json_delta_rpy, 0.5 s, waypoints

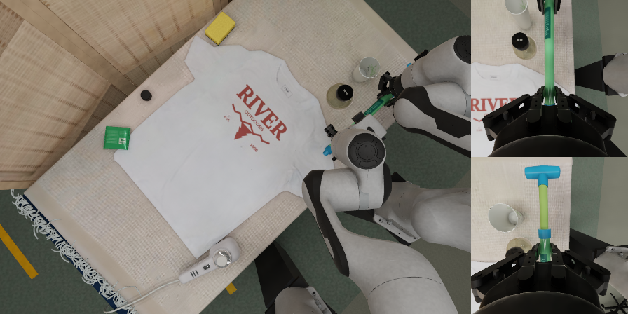R 288 -431 141, -3 4 -100, -100 8 3, 23. L 304 -225 150, -2 -24 -97, -100 8 0, 23. Camera 469 65 1037, 3 -5 -100, -72 -69 1

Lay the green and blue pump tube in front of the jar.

{"right": {"position": {"x": -14.5, "y": -31.6, "z": -83.1}, "rotation": {"roll": -1.0, "pitch": -1.8, "yaw": 5.6}, "grip": 0.05}, "left": {"position": {"x": -37.4, "y": -27.5, "z": -86.2}, "rotation": {"roll": 0.6, "pitch": -0.2, "yaw": 5.5}, "grip": 0.05}}
